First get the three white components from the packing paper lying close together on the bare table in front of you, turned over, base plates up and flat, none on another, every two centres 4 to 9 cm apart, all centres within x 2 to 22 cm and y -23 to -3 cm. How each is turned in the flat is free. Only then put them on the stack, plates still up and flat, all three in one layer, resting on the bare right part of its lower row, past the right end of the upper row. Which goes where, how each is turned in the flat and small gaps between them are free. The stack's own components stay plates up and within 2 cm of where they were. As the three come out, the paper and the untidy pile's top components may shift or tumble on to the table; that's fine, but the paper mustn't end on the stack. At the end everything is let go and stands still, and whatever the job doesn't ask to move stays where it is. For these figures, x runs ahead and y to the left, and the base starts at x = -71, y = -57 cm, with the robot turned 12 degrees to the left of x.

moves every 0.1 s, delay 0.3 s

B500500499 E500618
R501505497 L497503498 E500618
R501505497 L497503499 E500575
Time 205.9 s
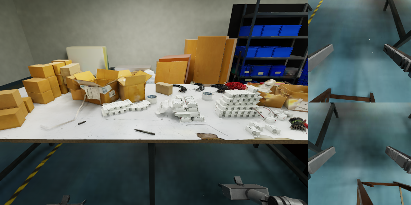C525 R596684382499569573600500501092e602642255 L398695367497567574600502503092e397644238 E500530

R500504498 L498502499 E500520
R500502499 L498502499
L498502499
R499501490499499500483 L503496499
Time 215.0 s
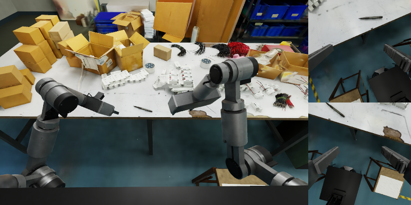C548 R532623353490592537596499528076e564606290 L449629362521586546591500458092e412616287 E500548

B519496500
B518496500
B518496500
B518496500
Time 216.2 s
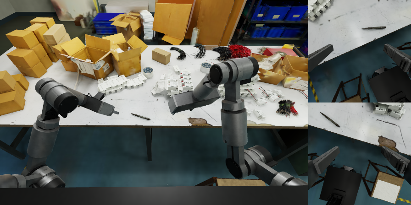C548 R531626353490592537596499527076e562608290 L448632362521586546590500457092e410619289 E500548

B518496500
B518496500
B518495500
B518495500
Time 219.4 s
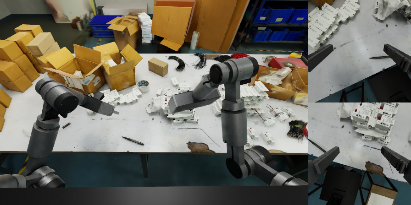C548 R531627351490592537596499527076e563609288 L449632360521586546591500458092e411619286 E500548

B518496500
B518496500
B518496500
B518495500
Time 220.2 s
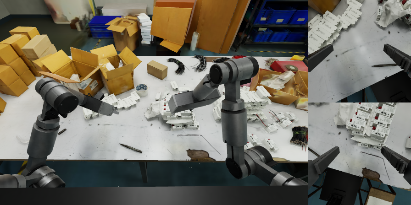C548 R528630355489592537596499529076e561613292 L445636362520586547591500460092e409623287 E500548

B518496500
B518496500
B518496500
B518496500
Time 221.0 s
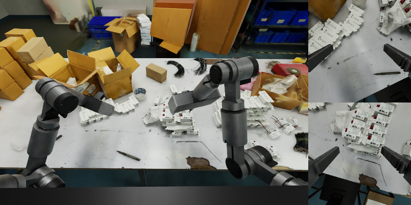C548 R531628348490592537596499528076e564611285 L449634357521586546591500458092e412621282 E500548

B519496500
B519496500
B518496500
B518496500
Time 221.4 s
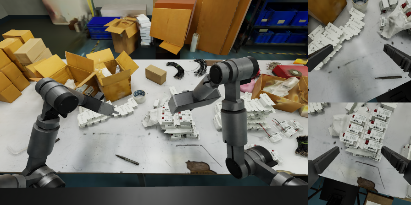C548 R533632348489592537596499529076e566615286 L450638356520586547591500459092e414625281 E500548

B518496500
B518496500
B518495500
B518495500
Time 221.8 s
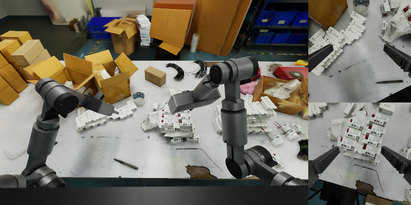C548 R529628351489592537596499529076e562611288 L446634358520586547591500459092e410621284 E500548

B518495500
B518496500
B518496500
B513497500
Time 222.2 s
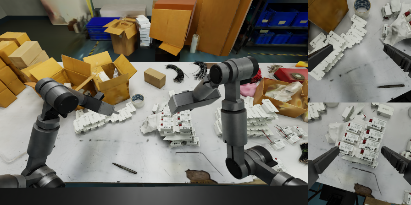C548 R528627350490592537596499528076e560610287 L445633358521586546591500458092e408620284 E500548

B509498500
hold
hold
hold
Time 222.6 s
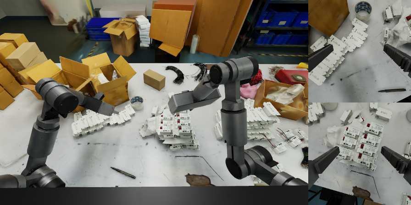C548 R532625350490592537596499527076e564608287 L449631359521586546591500458092e412618284 E500548

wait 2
R495503495500502500500
R490506491500504500500
R479513481500511500500
R471518473500517500500
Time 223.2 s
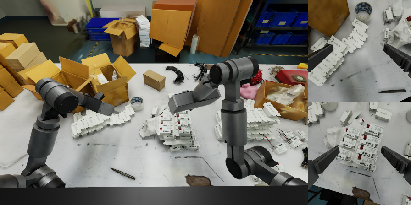C548 R532626349491593537597499526076e562609284 L449631358521586546591500458092e412618284 E500548

R468523472500517500500
R469527475500517500500
R482529491499509500500
R495528505
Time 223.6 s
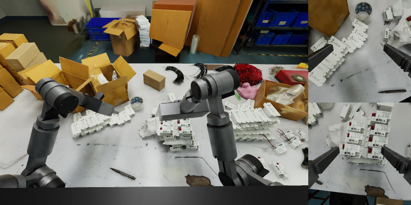C548 R521633340498592538600500504076e556611276 L449631358521586546591500458092e412618284 E500548

R501521508
R501514505
R500506503
hold
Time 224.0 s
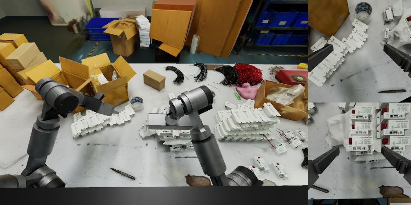C548 R516644339501593538600500497076e552614269 L449631358521586546591500458092e412618284 E500548

hold
hold
hold
R500504501
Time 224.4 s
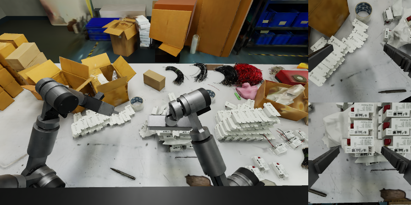C548 R517646340501593538600500497076e553615269 L449631358521586546591500458092e412618284 E500548

R499509502
R499515504501500500500
R499518506
R500514505
R500509504
R500504502500500500460
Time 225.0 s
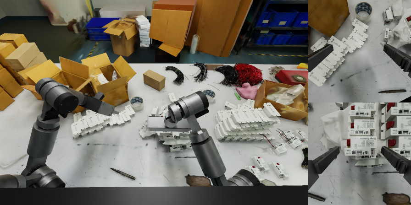C548 R516650341501592539600500497076e554616268 L449631358521586546591500458092e412618284 E500548

R501501501500500500460
R501500500500500500460
R500500500500500500460
R500500500500500500460
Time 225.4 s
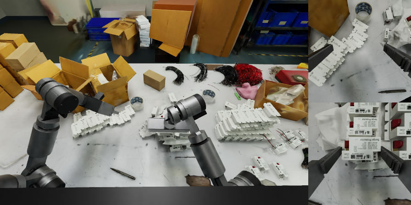C548 R516654343501592539600500497062e555617267 L449631358521586546591500458092e412618284 E500548

R500500500500500500460
R499491500 L502496500501503497500
R499482500 L504492500503506495500
R497469501500500506490 L511490501507511490500
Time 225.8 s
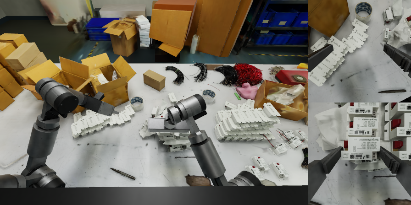C548 R516654343501592539600500497062e555616268 L449631358521586546591500458092e411619284 E500548

R494458502499499511490 L517490501511515485500
R489461506499498522490 L521491501513518481500
R484467509499498532490 L523492500514521479500
R483476511498498535490 L523492500515521478500
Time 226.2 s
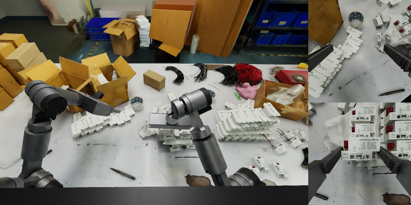C548 R515642343494592538600508497062e554615269 L454627359541577550582493443092e407621279 E500548

R481480513498497535490 L521492500515521478500
R480483514498497535490 L521492500515521478468
R480484514498497535490 L521490500515521478468
R480486514497497535490 L520490500513519480478
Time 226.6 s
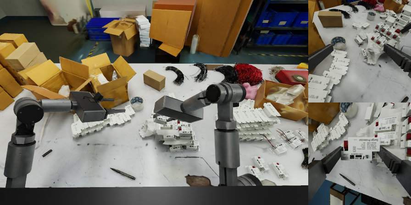C548 R507630347449579534584554501062e556615269 L464623359576547545555488418092e400626269 E500548

R479486515497498536490 L518489501511517482491
R480486515498498533490 L517491501509514486500
R480487515498498531490 L515491501508511488500
R482488514498498525490 L511493500505508492500
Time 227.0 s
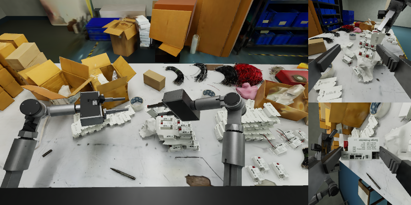C548 R498625353415543529546589502062e557617267 L472621359595515526527494404063e397625270 E500548

R484489513498498521490 L508494500503505495500
R488491510499499514490 L504497501502502497500
R492494507499500509490 L502498500
R496496504500500504490
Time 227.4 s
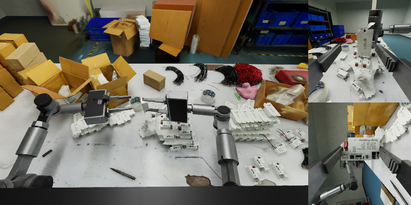C548 R490620359403509524509600501062e558616269 L477618359599501514514501401062e399621278 E500548

hold
hold
hold
hold
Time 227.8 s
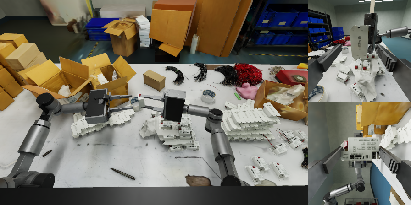C548 R488619360403501524501600500062e558614272 L478618359599500514514501401061e400621279 E500548

L506501501
L513503501499500499500
L518502501
L521501502499500498500
L517500502
L511499501
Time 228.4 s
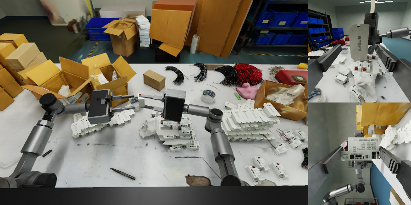C548 R488619360403501524501600500062e558614272 L481618359599499514514500401061e402621279 E500548

L505499501500500500460
L502500501500500500460
L501500500500500500460
L500500500500500500462
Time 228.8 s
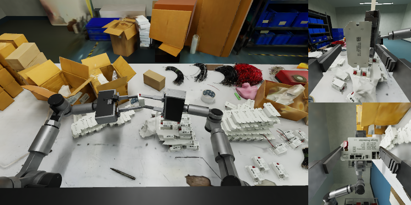C548 R488619360403501524501600500062e558614272 L487619360599497514514499401051e406621279 E500548

L500499500500500500464
L500499500500500500464
L500500500500500500464
R501500500500500500515
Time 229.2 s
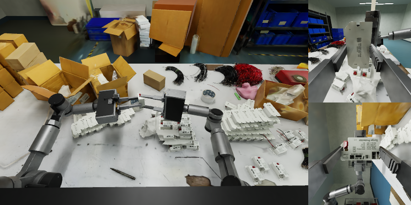C548 R488619360403501524501600500062e558614272 L487619360599497514514499401037e406621280 E500548

R501500500500500500515
R506500498500500500512 L491500499
R511500497 L482501497
R519501495500500497500 L466504492503503503490
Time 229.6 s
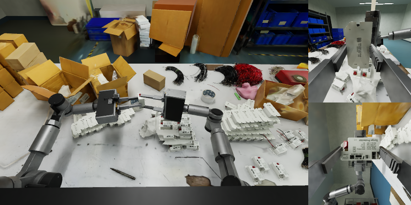C548 R488619360403501524501600500075e558615272 L487619360599497514514499401037e405621279 E500548

R525502493500500493500 L454508487505506506490
R525508492501502484500 L449515482511513515490
R522512491502502476500 L448520476517519523490
R517514490502502473500 L451519477520522525490
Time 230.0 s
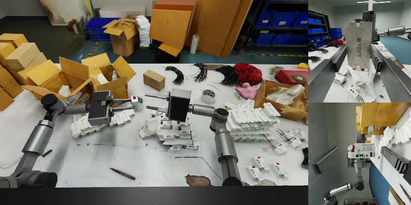C548 R496618359403505524506600500076e559616271 L475621356600501509509503400037e398618281 E500548

R514515490502502473500 L455520478520523525490
R514516490501503473500 L458519480520522525490
R513515491501503473500 L461519481520522525490
R512515492502502473500 L461520481519522526490
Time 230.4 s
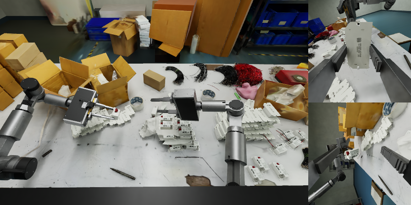C548 R503624355413540528542591502076e560618269 L454630346592537484473527408037e384608289 E500548

R512515492502502473500 L461520481519522526490
R512515492501502472500 L460521480520522525490
R512514493501502472500 L460521480520522525490
R512515493502503473500 L459523479519522525490
